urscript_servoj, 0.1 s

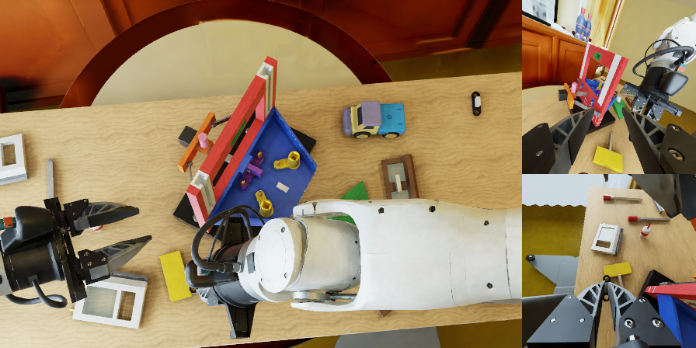R joints -49 -59 -7 -95 30 34 8, 240 68 148, 4 51 -86, 100 -5 2, 5. L joints 80 -44 -44 -59 -51 -20 -67, 314 151 213, 20 -95 -22, -90 -27 35, 43. Camera 110 14 1064, 29 -4 -96, -12 -99 0
servoj([-0.8537, -1.0352, -0.1210, -1.6615, 0.5244, 0.5966, 0.1399]) # right
rq_move(239) # right
servoj([1.3896, -0.7683, -0.7712, -1.0347, -0.8815, -0.3428, -1.1632]) # left
rq_move(116) # left

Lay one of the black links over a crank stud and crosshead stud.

servoj([-0.8418, -0.9123, -0.0196, -1.7622, 0.6169, 0.6541, 0.0823]) # right
rq_move(255) # right
